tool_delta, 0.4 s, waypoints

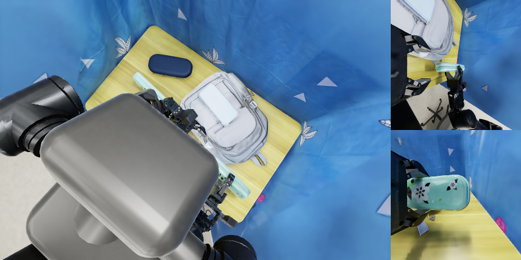R 147 789 -106, 59 35 73, -24 94 -26, 79. L 15 734 41, 59 46 -66, -65 -21 -73, 71. Camera 893, 0 99 13, 100 0 0

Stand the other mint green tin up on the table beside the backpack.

R491493505508497494481 L508503522498503499501
